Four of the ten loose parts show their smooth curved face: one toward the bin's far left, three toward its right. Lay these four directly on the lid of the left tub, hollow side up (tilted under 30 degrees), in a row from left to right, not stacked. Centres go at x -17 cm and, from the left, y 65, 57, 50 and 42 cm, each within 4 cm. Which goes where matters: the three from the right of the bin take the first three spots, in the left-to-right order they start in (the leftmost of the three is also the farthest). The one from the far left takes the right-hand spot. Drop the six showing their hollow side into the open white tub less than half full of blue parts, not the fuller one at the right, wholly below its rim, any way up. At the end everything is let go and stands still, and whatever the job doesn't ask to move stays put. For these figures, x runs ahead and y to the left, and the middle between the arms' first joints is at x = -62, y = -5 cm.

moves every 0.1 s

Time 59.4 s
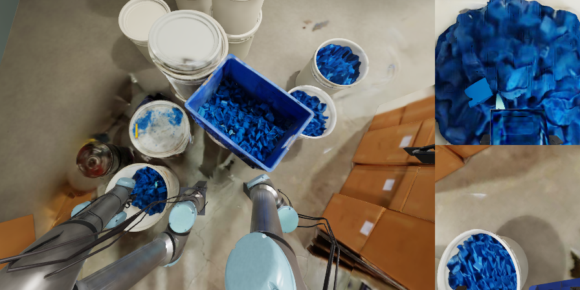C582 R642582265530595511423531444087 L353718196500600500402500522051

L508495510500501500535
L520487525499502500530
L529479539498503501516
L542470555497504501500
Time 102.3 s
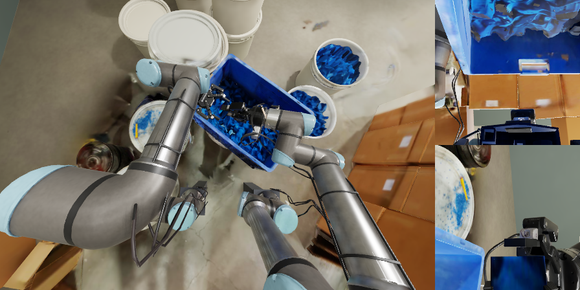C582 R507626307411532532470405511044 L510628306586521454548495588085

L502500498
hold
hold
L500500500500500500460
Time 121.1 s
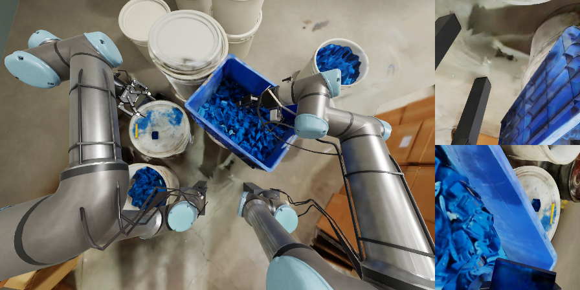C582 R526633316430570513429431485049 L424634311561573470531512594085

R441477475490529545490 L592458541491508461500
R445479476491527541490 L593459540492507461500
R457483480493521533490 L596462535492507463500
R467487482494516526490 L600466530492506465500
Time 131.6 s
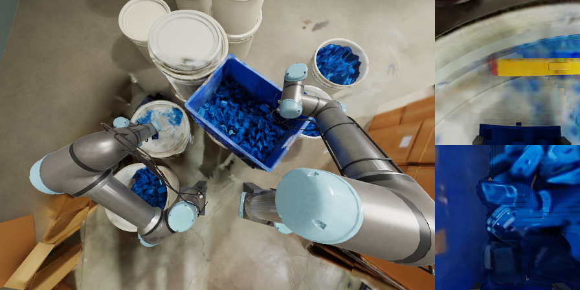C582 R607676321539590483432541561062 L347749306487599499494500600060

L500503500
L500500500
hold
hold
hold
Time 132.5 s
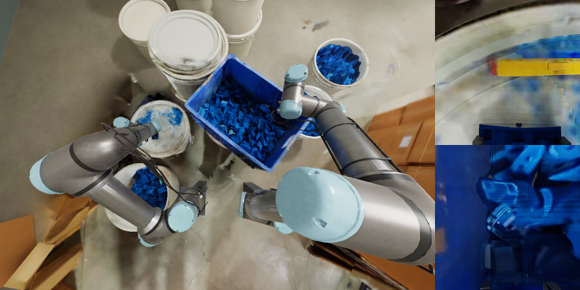C582 R608678321539591483432541561044 L347749306487599499494500600067

R525550489499500501494 L501494500500500500514
R527557488 L502490500
R524551489 L503476499
R519543490 L505463499
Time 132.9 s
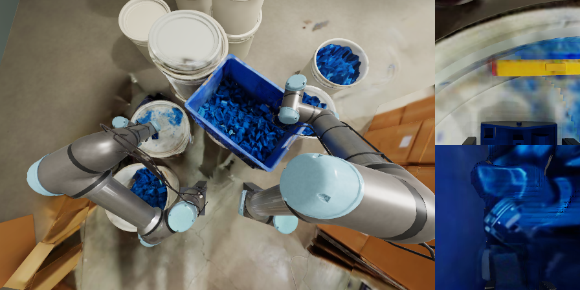C582 R613688319539591483432540561041 L347747306487599499494500600074

R513530492 L505448499
R507519495 L504438500
R504512496 L503434500
R502507498 L502433499
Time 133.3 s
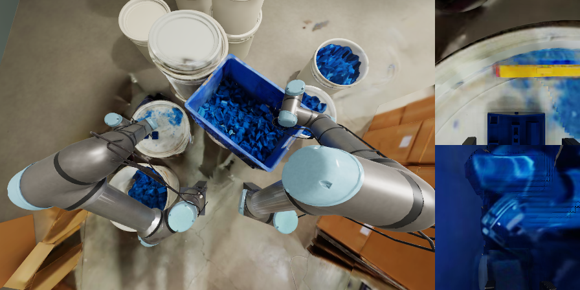C582 R616695317538591483432540561041 L348732306487599499494500600074

R501505498 L501444499
R500503498 L501456499
R500502499 L501471499
L501483499
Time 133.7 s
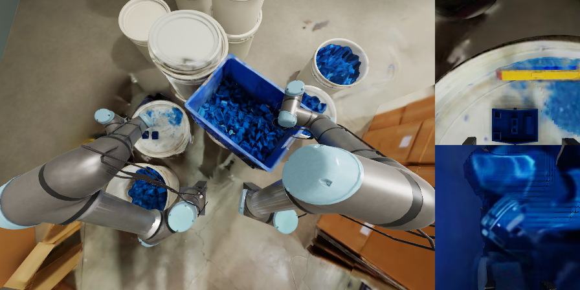C582 R617695317538591483432540561041 L349720306487599499494500600074

L500492499
L500497500
hold
hold
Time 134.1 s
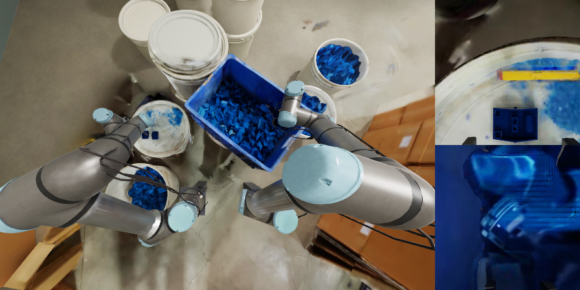C582 R616696317538591483432541561041 L349719306487599499494500600074

hold
R500500500
R500501500
R500502500
R500503500
R500503500
R500504500
R500505500
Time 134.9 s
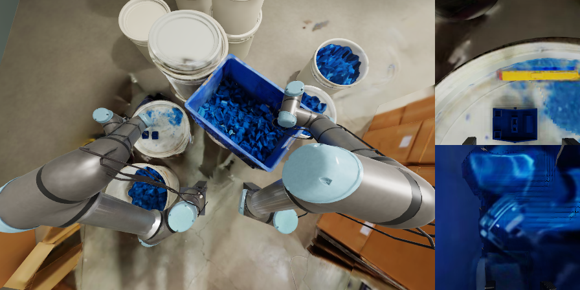C582 R617696317538591483432540561041 L349719306487599499494500600074

R500505500
R500505499
R500504499
R500504499
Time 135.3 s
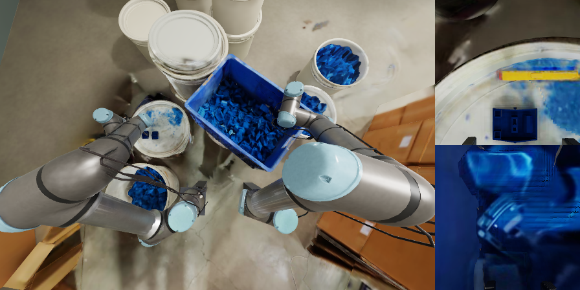C582 R617697317538591483432540561041 L349719306487599499494500600074

R500504499
R500505499
R500505499
R500504499
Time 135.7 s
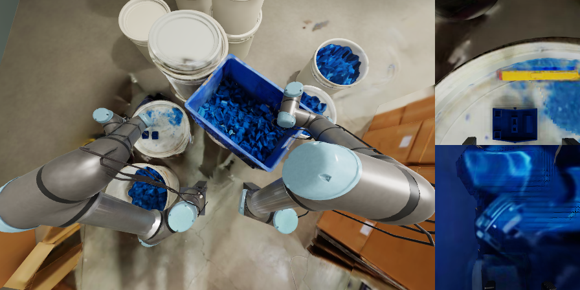C582 R617698317538591483432540561041 L349719306487599499494500600074

R500500500
hold
hold
R499498500
hold
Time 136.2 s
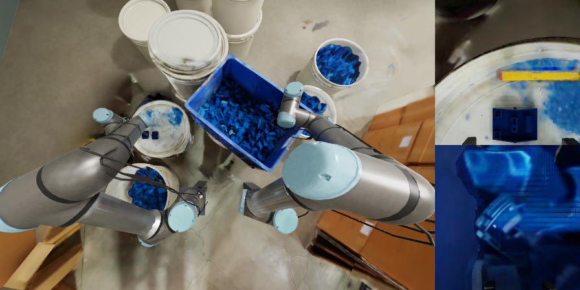C582 R617698317538591483432541561042 L349719306487599499494500600074

R499500500
R499502500
R497503502
R495503504
R495502504
R493502505
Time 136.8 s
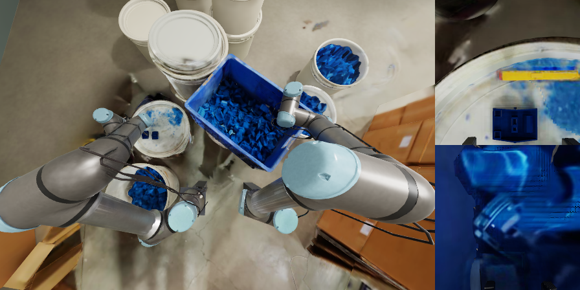C582 R616698318539591483432541561042 L349719306487599499494500600074

R492502505
R492502505
R492502505
R492502505
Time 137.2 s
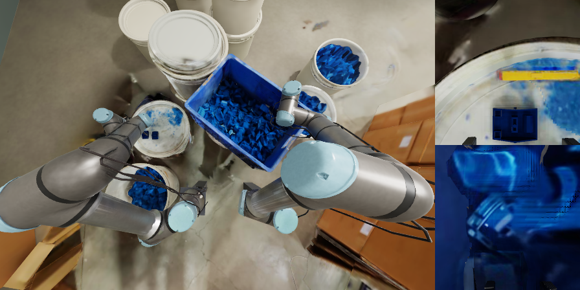C582 R615698319539591483432541561042 L349719306487599499494500600074

R492502505
R493502504
R493502504
R493502503
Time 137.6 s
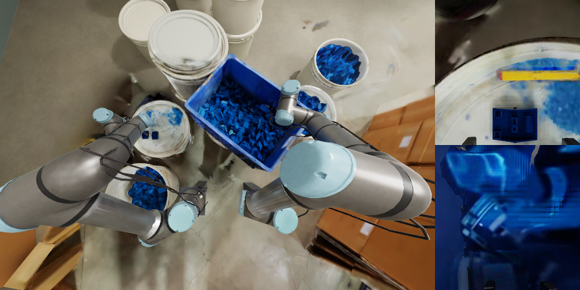C582 R614698320539590483432541561042 L349719306487599499494500600074

R493502503
R494503503
R494503503
R495498502
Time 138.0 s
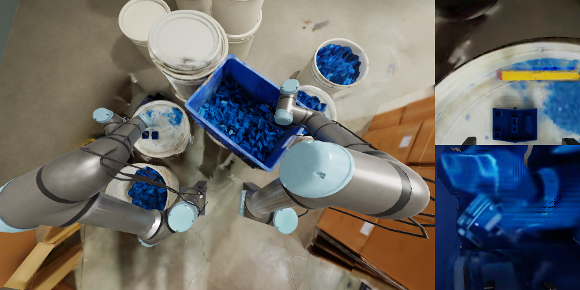C582 R613698321539590483432541561042 L349719306487599499494500600074

R496494501
R497494500
R498494500
R499495501
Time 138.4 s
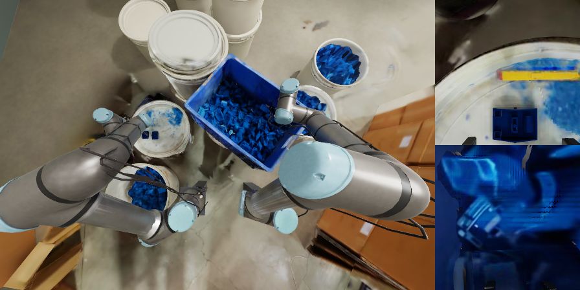C582 R612697321538591482432541561042 L349719306487599499494500600074

R499496501
R499498501
R499498501
hold
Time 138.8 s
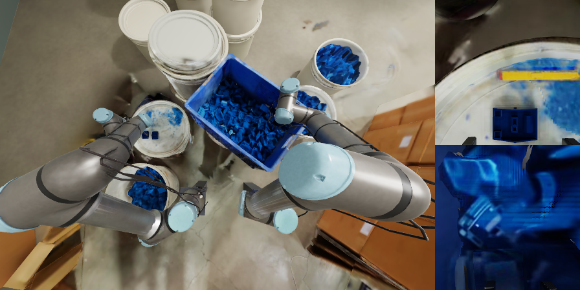C582 R612696321538591482432541561042 L349719306487599499494500600074

R502500497501500501512
R505501492501500502512
R508502488501500502512
R511503485500500503512
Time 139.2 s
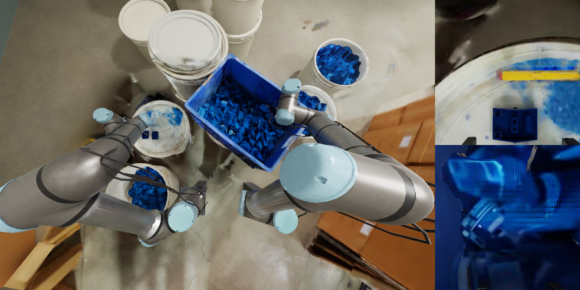C582 R613696320537591483431539561053 L349719306487599499494500600074

R509503487
R507502491
R504502494
R502501497
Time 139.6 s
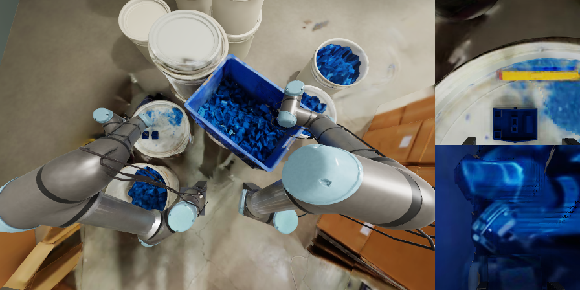C582 R614696317536592483431538561054 L349719306487599499494500600074

R501501498
R501501498
R501501498
hold
hold
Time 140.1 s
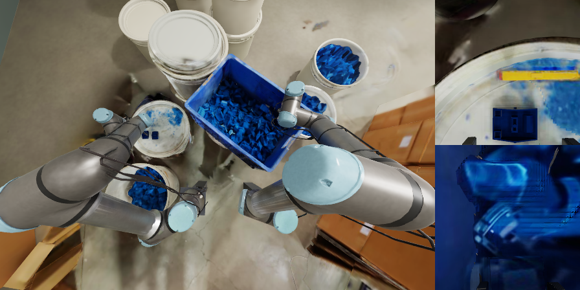C582 R615697317536592483431538561054 L349719306487599499494500600074

hold
R500501501
R499502501
R499503501
R499504501
R499505500
R499505500
R499505500
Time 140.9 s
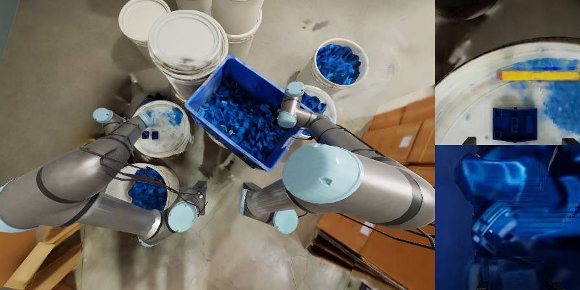C582 R615697317536592483431538561054 L349719306487599499494500600074

R499505500
R499505500
R500505500
R500505500
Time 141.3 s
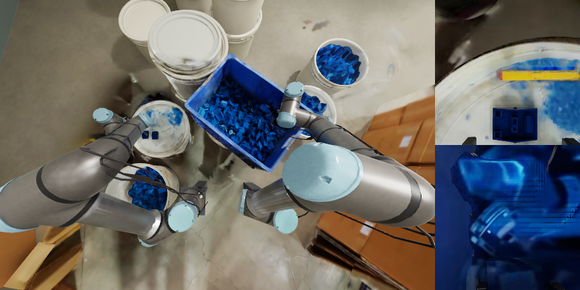C582 R615698317536592483431538561054 L349719306487599499494500600074

R500505500
R499505499
R499506499
R499506499
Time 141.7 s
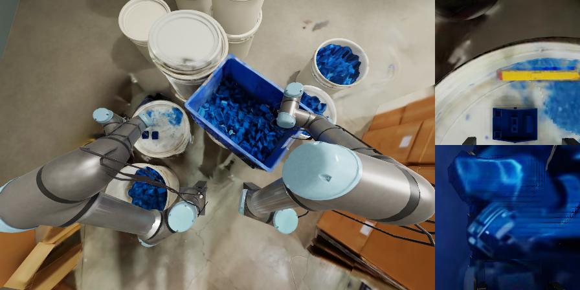C582 R615699317536592483431538561054 L349719306487599499494500600074

R499505500
R500505500
R500505500
R500500500
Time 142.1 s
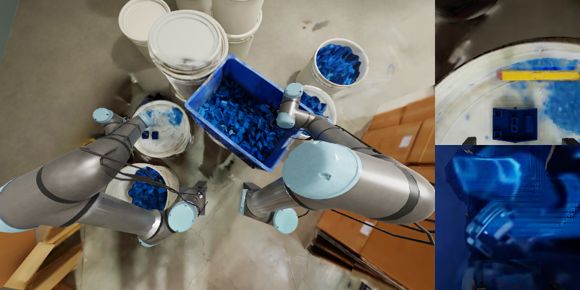C582 R615700317536592483431538561054 L349719306487599499494500600074

hold
R500499500
hold
R499500501501499502500
R498500503502499503500
R497500504503498504500
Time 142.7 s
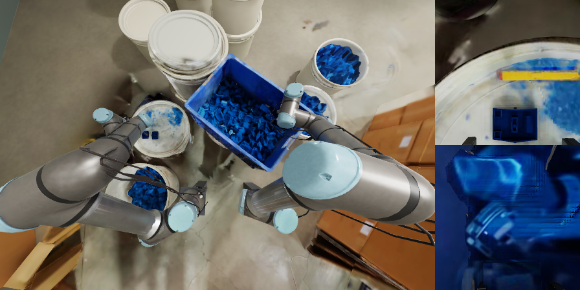C582 R615700317535592484430537561054 L349719306487599499494500600074

R497501504503498505500
R497501504503498505500
R497501503502498505500
R497501503502498504500
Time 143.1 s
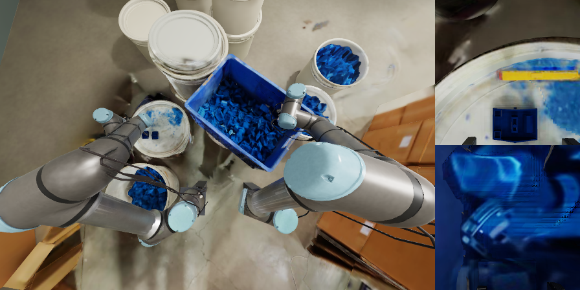C582 R614700318532594486428533561054 L349719306487599499494500600074

R497501503502498504500
R497501503502498504500
R497501503502498505500
R497501503502498505500
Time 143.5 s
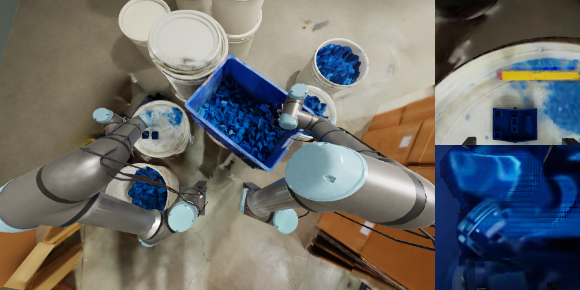C582 R613700319529595488426530560054 L349719306487599499494500600074

R497501503502498505500
R497501503503498504500
R496501503503498504500
R496501503503498504500
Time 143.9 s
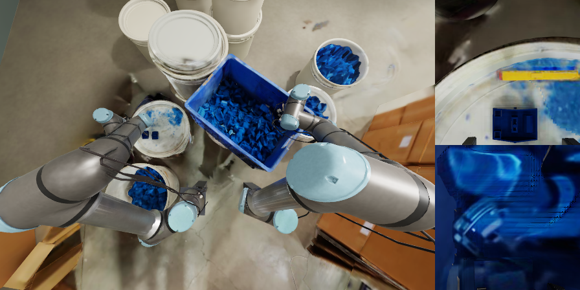C582 R612700319525596491423525559054 L349719306487599499494500600074

R497500503502499503500
R498500502
hold
hold
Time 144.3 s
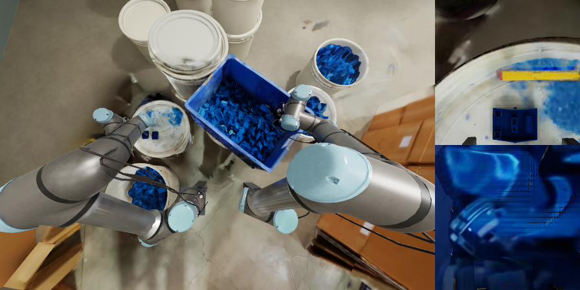C582 R612701320523597492423523559054 L349719306487599499494500600074

R500499501500500501473
R500499500500500500473
R500499500500500500473
hold
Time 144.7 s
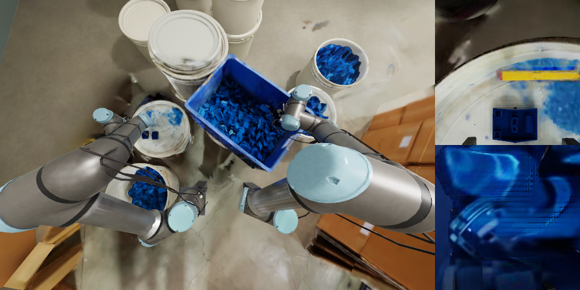C582 R612700320522597492422522559040 L349719306487599499494500600074

R500499501500500500487
R500499501500500500487
R500499501500500500487
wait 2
R499493500 L504494499500500499511
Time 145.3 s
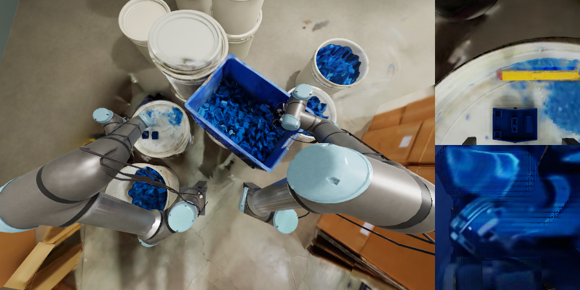C582 R612700320522597492422522559039 L349719306487599499494500600074

R497486500 L507489498500501497511
R494466501 L517472496499502493511
R491448502 L526458494498503490511
R487425504 L538439491497503486505
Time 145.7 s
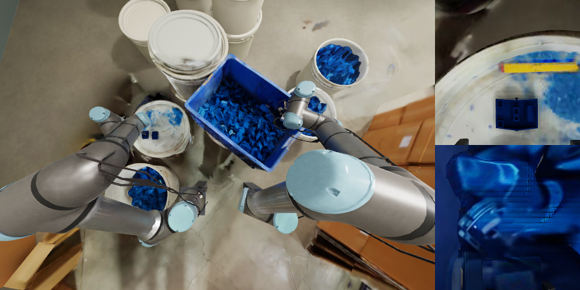C582 R611693320522597492422522559039 L352714305491600498495501600085

R484407505 L547424490496504482500
R476396504501499502490 L553412489496505480500
R470390503503499505490 L557406488496505478500
R455395500506498511490 L559402487496506477500
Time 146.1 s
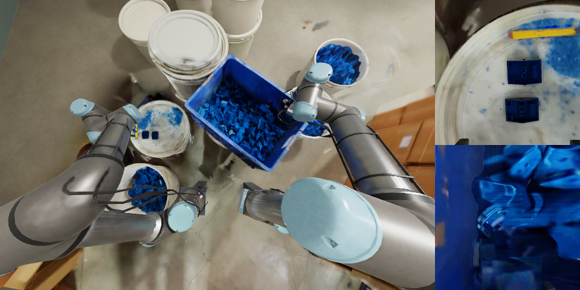C582 R606670322521598493422521559039 L364694303507600495499505600085

R442401497510498517490 L560401487496506477500
R427418493514497523490 L562401488495506476500
R415431491517497528490 L564402490495506476500
R407448488519496533490 L569405495495506474500
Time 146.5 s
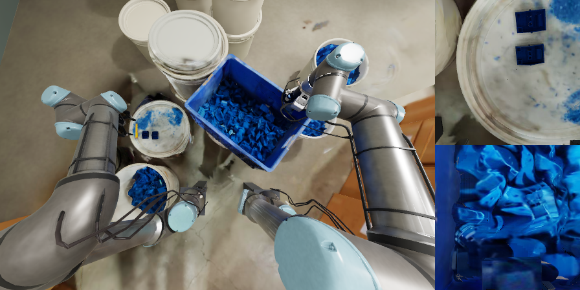C582 R590649321504600504419501558039 L379671300526596490506508599085

R401460486521496536490 L573408499495506473500
R399469485522495538490 L578414506495506471500
R398473484523495538490 L582420511494507470500
R398475484523495539490 L586429519494507469500
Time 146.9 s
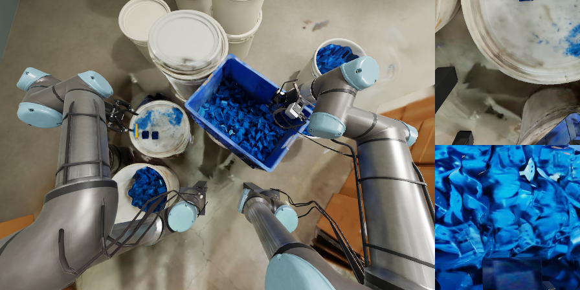C582 R566640317473594521422466552039 L397651301547587484513511599085

R398475484523495539490 L589436525494508468500
R398476484523495539490 L591444531493508467500
R398475484523495539490 L592449534493508466500
R398475483523495539490 L593453537493508466500
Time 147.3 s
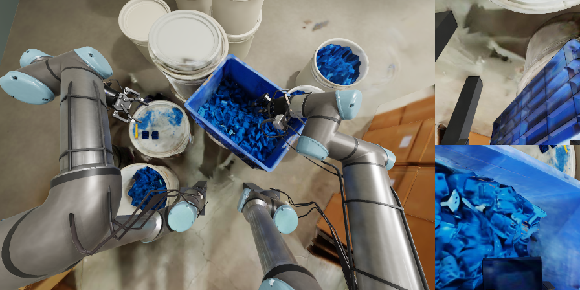C582 R541634314444575536437434540039 L418636308568570476523511597085

R398475482523495539490 L594455539493508466500
R405477482521495537490 L595457538493508466500
R412478482520495534490 L596458538493508467500
R430483483516496527490 L599463532493507468500
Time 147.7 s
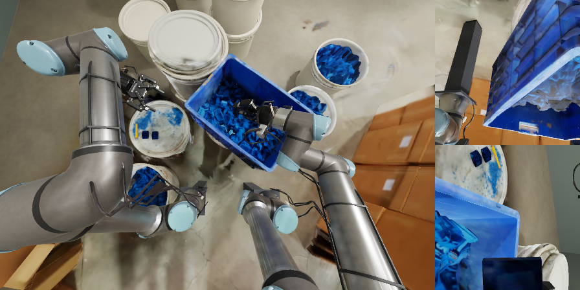C582 R518628311424547545460412523039 L441626317582547467533508594085

R445487485512497521490 L602466528494507470500
R464492488507497514490 L606477514495505475500
R478496491504498509490 L609487501496504480500
R488499494502499505490 L601499488497502487500
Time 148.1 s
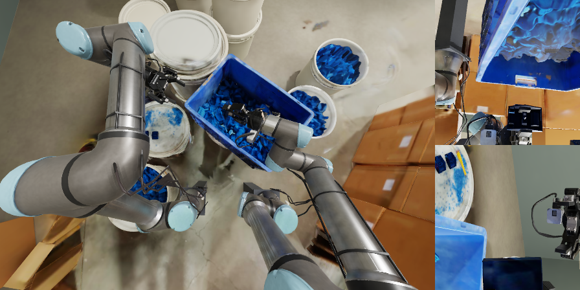C582 R508626309418532547472405515039 L466620321589526462539504592085

R494501497 L593507477498501492500
R497501498 L573509476499501496500
R499502499 L556509479
L536506485
